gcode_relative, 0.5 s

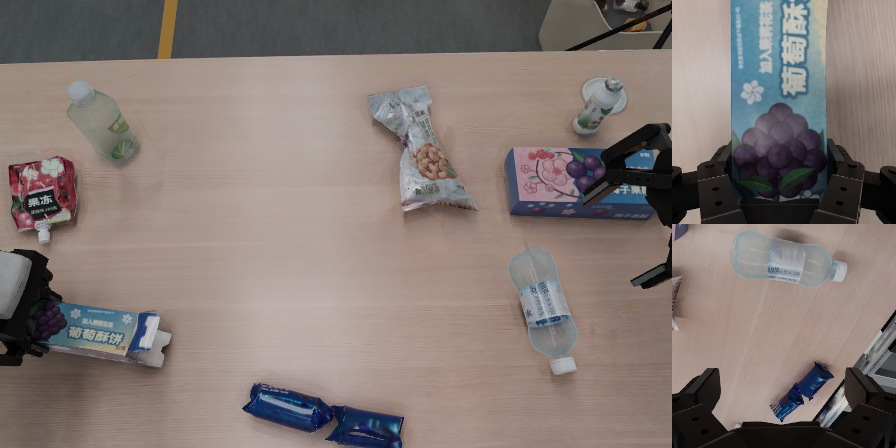R 340 -284 261, -13 39 -91, -95 -31 1, 85. L 331 376 60, -4 -13 -99, -99 17 2, 53. Camera 141 -1 772, 41 -1 -91, -4 -100 -1

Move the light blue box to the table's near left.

T2 G91 G1 X-0.7 Y-0.1 Z-0.2
